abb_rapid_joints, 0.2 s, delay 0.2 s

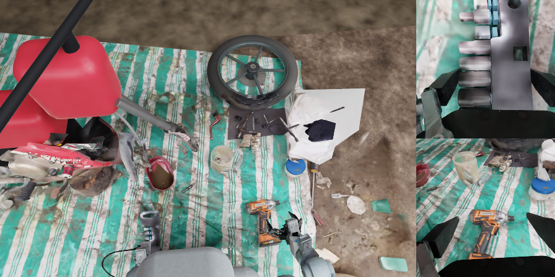R joints -119 54 43 114 31 -5 -10, 295 -331 220, 78 20 -60, 24 -97 -2, 101. L joints 97 -68 -15 -98 -31 28 -22, 228 242 10, 44 4 -90, 4 -100 -2, 94. Camera 58 -44 1485, 44 -2 -90, -8 -100 -2
T_ROB_R: MoveAbsJ [-119.4,54.4,43.1,113.6,30.7,-4.8,-9.6], vmax, fine, tool0;
T_ROB_R: g_MoveTo 101.4;
T_ROB_L: MoveAbsJ [97.0,-68.2,-14.9,-97.8,-31.3,28.5,-22.1], vmax, fine, tool0;
T_ROB_L: g_MoveTo 94.0;

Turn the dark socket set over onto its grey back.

T_ROB_R: MoveAbsJ [-118.6,54.2,42.8,113.7,32.6,-6.4,-10.4], vmax, fine, tool0;
T_ROB_L: MoveAbsJ [99.4,-67.4,-16.2,-103.4,-32.5,31.5,-23.8], vmax, fine, tool0;
T_ROB_L: g_MoveTo 52.3;
